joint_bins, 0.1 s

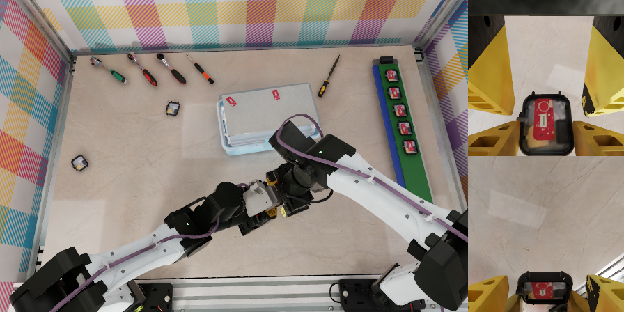R joints 41 96 75 -62 -17 108, 221 -61 116, -11 29 -95, -92 -38 -1, 56. L joints -53 83 36 15 12 7, 211 -34 116, 33 -79 -52, -92 -39 0, 37. Camera 28 38 902, 36 1 -93, -2 -100 -2

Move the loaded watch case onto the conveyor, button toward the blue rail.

128 128 128 128 128 128 142 128 128 128 128 128 128 0
